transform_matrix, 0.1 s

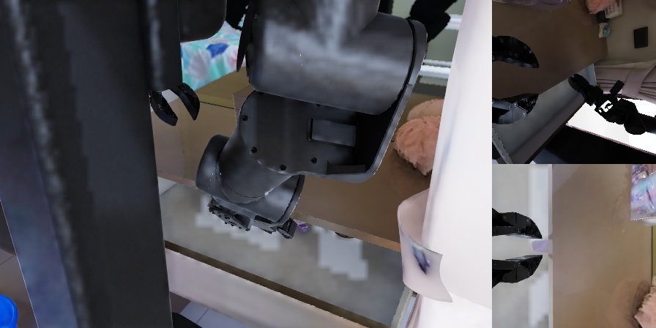R 101 -134 82, 67 5 -74, 9 -100 1, 28. L 169 160 222, -25 -81 -52, -96 29 0, 45. Camera -518 -497 604, 72 51 -47, 58 -82 0
right matrix: 0.739 0.094 0.667 0.101 0.078 -0.995 0.054 -0.134 0.669 0.012 -0.743 0.082; gripper: 0.028
left matrix: -0.149 -0.958 -0.247 0.169 -0.503 0.288 -0.815 0.160 0.851 0.003 -0.525 0.222; gripper: 0.045

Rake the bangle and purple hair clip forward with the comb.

right matrix: 0.785 0.095 0.612 0.081 0.082 -0.995 0.049 -0.136 0.614 0.012 -0.789 0.091; gripper: 0.000
left matrix: -0.147 -0.958 -0.247 0.169 -0.504 0.287 -0.815 0.160 0.851 0.004 -0.525 0.221; gripper: 0.046
